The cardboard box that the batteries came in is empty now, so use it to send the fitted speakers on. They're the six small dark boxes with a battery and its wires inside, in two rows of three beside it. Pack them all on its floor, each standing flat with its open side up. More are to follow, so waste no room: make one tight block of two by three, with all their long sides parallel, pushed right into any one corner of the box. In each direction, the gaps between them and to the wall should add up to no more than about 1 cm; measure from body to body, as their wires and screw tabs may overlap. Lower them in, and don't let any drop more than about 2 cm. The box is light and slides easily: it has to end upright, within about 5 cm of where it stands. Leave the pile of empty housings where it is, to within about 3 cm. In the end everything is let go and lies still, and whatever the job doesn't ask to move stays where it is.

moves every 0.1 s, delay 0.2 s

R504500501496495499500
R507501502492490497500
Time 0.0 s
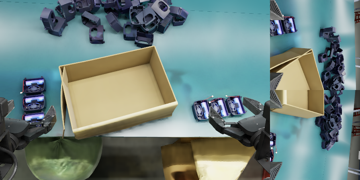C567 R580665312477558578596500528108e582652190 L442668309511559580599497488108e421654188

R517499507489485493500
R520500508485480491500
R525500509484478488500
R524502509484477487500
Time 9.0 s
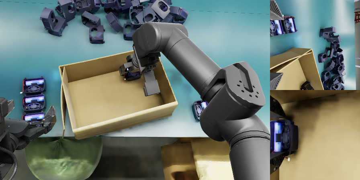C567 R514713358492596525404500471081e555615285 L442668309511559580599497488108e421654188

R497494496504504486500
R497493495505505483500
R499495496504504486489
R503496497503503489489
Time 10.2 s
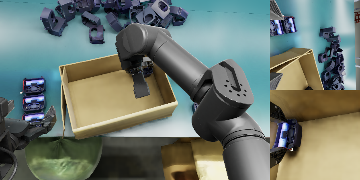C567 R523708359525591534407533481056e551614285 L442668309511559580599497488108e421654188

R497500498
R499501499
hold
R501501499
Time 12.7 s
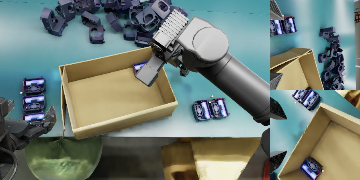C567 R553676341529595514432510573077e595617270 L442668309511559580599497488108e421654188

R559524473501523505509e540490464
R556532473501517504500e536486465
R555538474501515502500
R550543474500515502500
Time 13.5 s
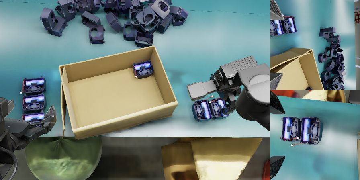C567 R596701323522597505480500598091e619614245 L442668309511559580599497488108e421654188

R509509495
R503503497
hold
hold
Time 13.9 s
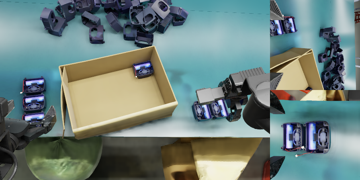C567 R600704321522598504484500599091e620614243 L442668309511559580599497488108e421654188

hold
R498508500
R498515499
R498522498
R499524498
R499521498
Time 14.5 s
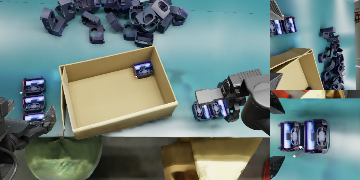C567 R599710321521598504484499599091e619616243 L442668309511559580599497488108e421654188

R499517498
R499510499499499500489
R499505499499499500489
R500501500500500500460
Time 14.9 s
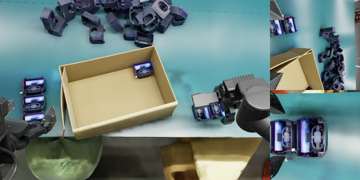C567 R599715321521598504484500599089e617618244 L442668309511559580599497488108e421654188

R499500500500500500460
R499500500500500500465
R499500500500499500466
R499500500500499500466
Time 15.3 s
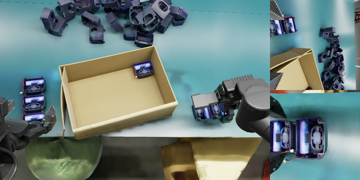C567 R599715321521598504484500599075e617619244 L442668309511559580599497488108e421654188

hold
R499488500
R499477500
R497461504501498500490
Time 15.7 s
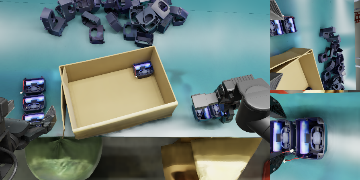C567 R598714320521598503483501598075e618617244 L442668309511559580599497488108e421654188

R492452506501496500490
R477452511501483500490
R465456514501472500490
R458457515502468500490
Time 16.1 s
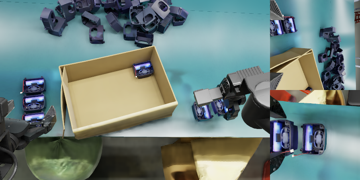C567 R591696321520598506466501594075e620612244 L442668309511559580599497488108e421654188

R457457516502468500490
R453462517501469500490
R448465518501469501490
R447473518501468501490
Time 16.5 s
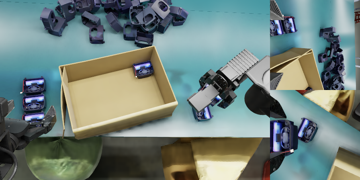C567 R575683326516598514431501572075e618609249 L442668309511559580599497488108e421654188

R448479518501468501490
R445487518501469501490
R444492518501469500490
R441496518501468500490
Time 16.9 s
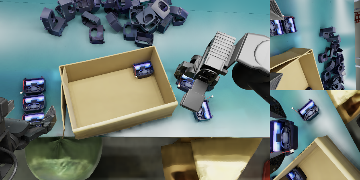C567 R553675332507598519406500533075e609610262 L442668309511559580599497488108e421654188

R440497518501468500490
R447498517501473500490
R455498515501477500490
R469498511500484500490
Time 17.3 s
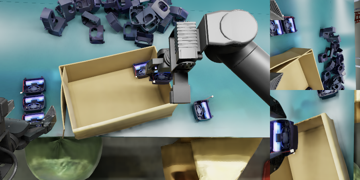C567 R530675338497598521401500488075e594609276 L442668309511559580599497488108e421654188

R479497508500490500490
R491498506501495500490
R497498503
R501499502
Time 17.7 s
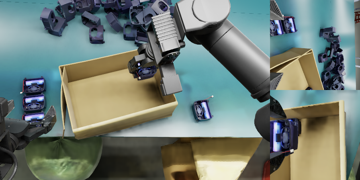C567 R520675341493598520404500470075e583607282 L442668309511559580599497488108e421654188

R501499501
R501499501
R501499502
R501499501
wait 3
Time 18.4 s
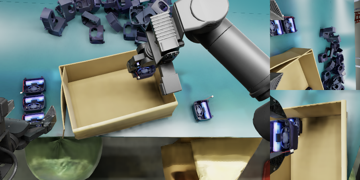C567 R520675341493598521404500470075e582608282 L442668309511559580599497488108e421654188

hold
R500511500
R500522500
R499543498
R498556498
R499558495
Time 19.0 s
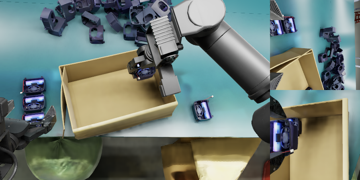C567 R520683343493597522404500470075e581610282 L442668309511559580599497488108e421654188

R499553494
R499545495
R500540495
R500531498
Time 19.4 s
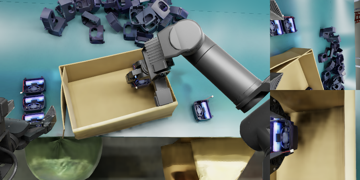C567 R520703342493597522404500470075e578617280 L442668309511559580599497488108e421654188

R499525498
R497514503
R497508505
R498503505500500500514
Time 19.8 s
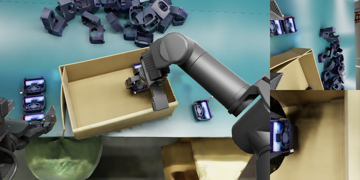C567 R520713342493598521404500471075e575620280 L442668309511559580599497488108e421654188

R500501502500499500509
R501500500501501494507
R502498499503502488500
R497495497505503484500
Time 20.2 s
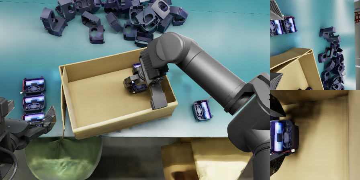C567 R521712345500597523404506472082e571620281 L442668309511559580599497488108e421654188

R497494495506503482500
R498495494504502485489
R502497496503502488489
R508499499501501494479
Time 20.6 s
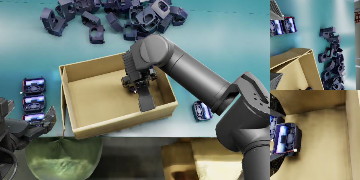C567 R521709344521593529407528477081e566621281 L442668309511559580599497488108e421654188

R510501500500500499484
R515501503500500499486
R515501504500500499492
R511501503
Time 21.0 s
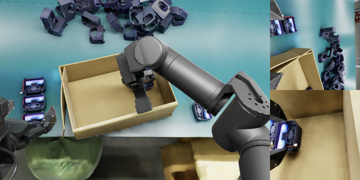C567 R525709345526592530408533479060e565621281 L442668309511559580599497488108e421654188

R510501502
R502500500
R496500498
R495500498
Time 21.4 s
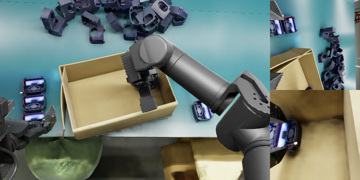C567 R527708345526592530408533479056e567621281 L442668309511559580599497488108e421654188

R497501498
R500501499
hold
R500501499
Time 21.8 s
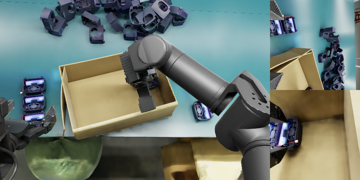C567 R526708345526592530408533479056e567621281 L442668309511559580599497488108e421654188

R500501499
hold
R497490495
R494478492
R494464492501507502500
R498455492502514504500
R507455492503523506500
R515457492504529507500
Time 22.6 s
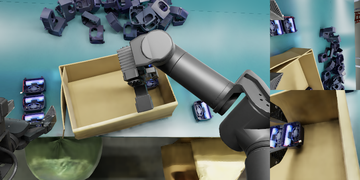C567 R525692341529592527405532494056e573620280 L442668309511559580599497488108e421654188

R525464489504531507500e539494490
R532470487504531508500e547478492
R547478485505531506514
R553485482505531505514
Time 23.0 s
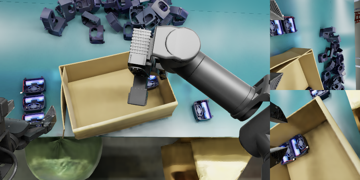C567 R533680337529594519408522533056e585619276 L442668309511559580599497488108e421654188

R558497476503531506522e550488469
R563501475503530506515
R561510476503530505520
R553517477503531506514
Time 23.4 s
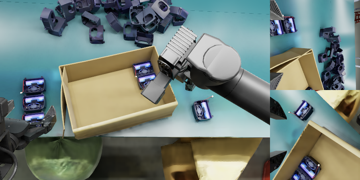C567 R556676329528595512431511572077e604613265 L442668309511559580599497488108e421654188

R546535479503527505509
R543548481502524504500e518500473
R532552483501520503500e509504482
R525548487501517502500
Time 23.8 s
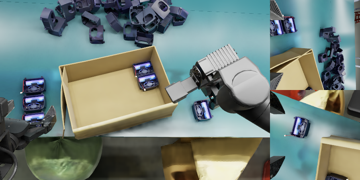C567 R575688322523597507464502593091e615614253 L442668309511559580599497488108e421654188

R515537490500512502500
R510527492499509502500
R504513497500504501500
R502504499
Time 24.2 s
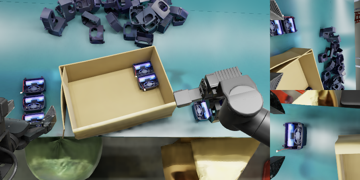C567 R582703318521598503483500599091e616616249 L442668309511559580599497488108e421654188

hold
hold
R500508500
R499515500
R499522498
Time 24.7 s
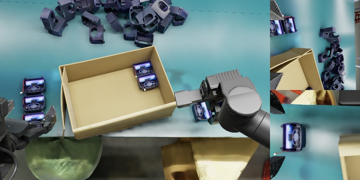C567 R582705318521598504484500599091e615617249 L442668309511559580599497488108e421654188

R500524498
R501521498
R500517498
R500509499500500500489
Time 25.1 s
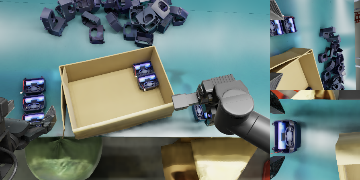C567 R582713318521598504484500599091e614620249 L442668309511559580599497488108e421654188

R500504498500500500489
R500501499500500500460
R500501499500500500460
R500500499500500500465
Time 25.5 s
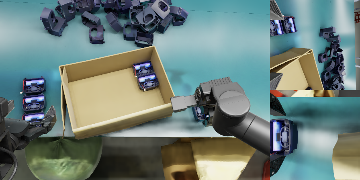C567 R582715318521598504484500599074e613621249 L442668309511559580599497488108e421654188

R500500499500500500466
R500500500500500500466
hold
R501489500
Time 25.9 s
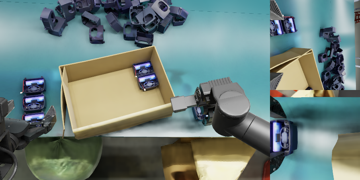C567 R582715317521598503484500599075e614620249 L442668309511559580599497488108e421654188

R501477500
R498459503501497500490
R495448505501493500490
R489447508502481500490
R485451509502471500490
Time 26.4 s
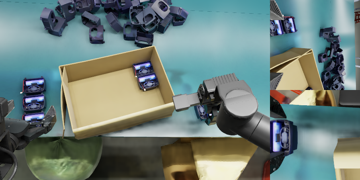C567 R580700317521598504474501597075e617614248 L442668309511559580599497488108e421654188

R481456507501469500490
R478457508501469500490
R471463510501468500490
R467467511502468500490
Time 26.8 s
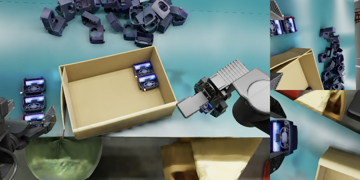C567 R573685318517598512439501579075e620607248 L442668309511559580599497488108e421654188

R463476511501469501490
R463482511501469501490
R457489511501469500490
R451493511501469500490
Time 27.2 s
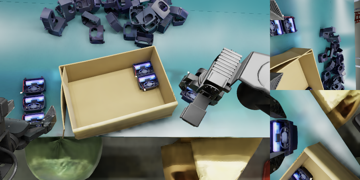C567 R559676321509598519409500542075e617605254 L442668309511559580599497488108e421654188

R447496512501469501490
R447498512501469501490
R453498511501473500490
R459498510501476500490
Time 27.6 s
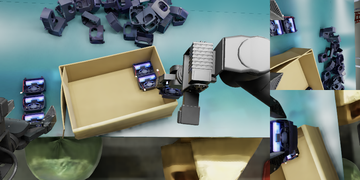C567 R538675325499598521400499498075e607607266 L442668309511559580599497488108e421654188

R471498508501483500490
R480498506500489500490
R491498504500495500490
R497498503
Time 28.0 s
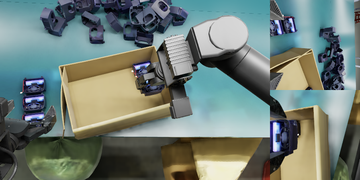C567 R525675327493598520404499471075e597607275 L442668309511559580599497488108e421654188

R500499502
R500499502
R500499502
R500498502
R499499501
hold
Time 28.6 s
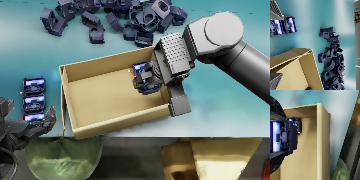C567 R525675328493598520404499471075e595607276 L442668309511559580599497488108e421654188

hold
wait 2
R500511500
R500522500
R500542497
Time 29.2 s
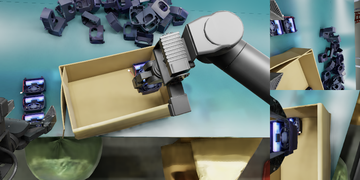C567 R524676328493597521404500470075e595608276 L442668309511559580599497488108e421654188

R500555497
R501558494
R501552494
R500544495
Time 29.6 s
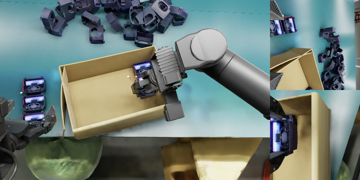C567 R525697329493597521405500470075e592615274 L442668309511559580599497488108e421654188

R500538496
R499529498
R499523499e492513497
R498514503e491509499
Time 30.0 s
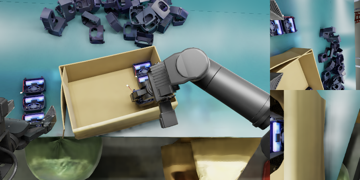C567 R525710328493598521405500470075e590620273 L442668309511559580599497488108e421654188

R496507505
R497502505500500500514
R499500502500500500509
R501499500502501495508
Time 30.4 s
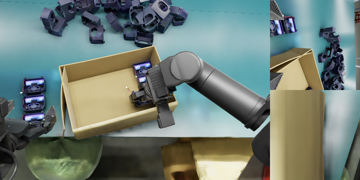C567 R524713330493598520404500470078e586622274 L442668309511559580599497488108e421654188

R501497499503503489500
R497494496504503485500
R496492495506503482500
R499492497505502485488
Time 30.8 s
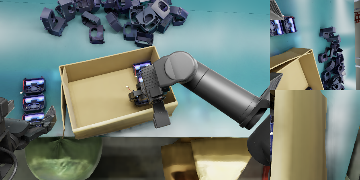C567 R526712331509597525404515475083e583623275 L442668309511559580599497488108e421654188

R501494497503501489488
R509496501502501494479
R510498502500501499484
R514499504500501500486
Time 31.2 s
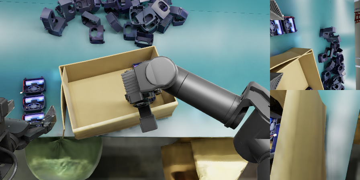C567 R527709330526592529408533479070e578624276 L442668309511559580599497488108e421654188

R515499505500500500492
R512499504
R509499503
R500499500
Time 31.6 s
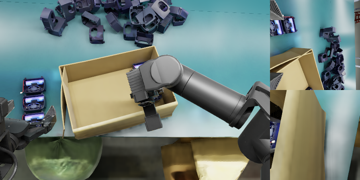C567 R532709331526592529408533479056e580624276 L442668309511559580599497488108e421654188

R495498499
R495499499
R497500499
hold
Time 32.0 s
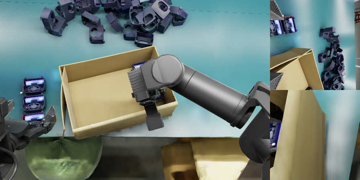C567 R531709331526592529408533479056e580623276 L442668309511559580599497488108e420654188

hold
R496489496 L499500502498506501500
R493477492 L498500504496511502500
R492466494500499503500 L491498509493517504500
R493461496499499505500 L491498511491523505500e429472549
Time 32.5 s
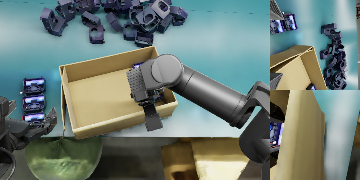C567 R530705329526592529408533479056e581622276 L443669309517562576598497480108e413651194

R497468501499499506500 L485496516492525507500e414448547
R499477503499498507500e514480503 L484500515491525509500
R503474504497498510500e520476502 L489502512490526509500
R506466507497497512500 L490502511490527509500e448415542
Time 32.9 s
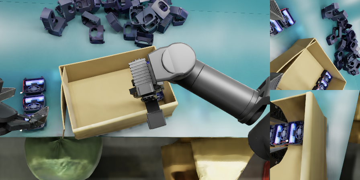C567 R527693328517595526406523476056e586617276 L441669312537574557584499446108e389636211

R519459515497497515505 L488503511492526511500e466425541
R531456519496497516505 L486504511493525512500
R552467527498500509522 L491504511493526511500
R561480530500502502520 L492503513494527511500
